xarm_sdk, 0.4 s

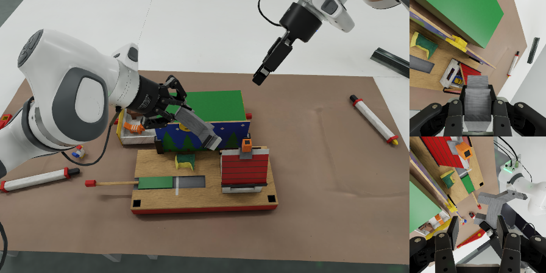R 461 -117 409, -37 52 -77, -83 19 53, 51. L 420 60 323, 29 -60 -75, 53 -55 64, 33. Camera -2 -10 827, 57 2 -82, 4 -100 0
right.set_servo_cartesian([460.8, -116.9, 408.9, 145.6, 21.3, -117.0])
right.set_gripper_position(495)
left.set_servo_cartesian([420.3, 59.6, 323.4, 139.4, 9.1, 36.2])
left.set_gripper_position(320)

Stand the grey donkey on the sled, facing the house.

right.set_servo_cartesian([486.3, -173.6, 389.6, 152.6, 21.4, -104.5])
right.set_gripper_position(496)
left.set_servo_cartesian([407.7, 87.3, 287.9, 144.5, 15.1, 45.4])
left.set_gripper_position(0)
